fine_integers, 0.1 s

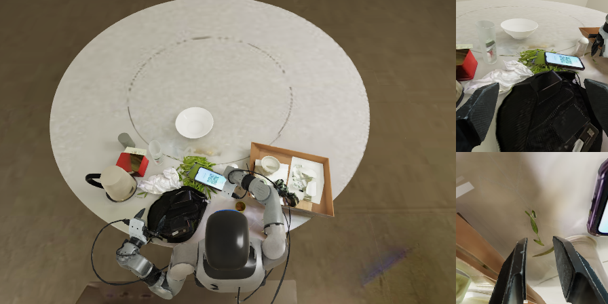R 343 -47 39, 14 -22 -96, 53 84 -11, 23. L 164 289 176, 90 -35 -24, -35 -93 4, 82. Camera -89 9 1140, 48 -1 -88, -1 -100 0
34257,-4710,3935,7884,28220,-2570,2316,16403,28866,17553,22640,-3754,17508,8220

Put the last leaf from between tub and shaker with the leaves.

34369,-5391,3710,7992,28068,-2811,2376,16396,28891,17574,22650,-3756,17521,8220
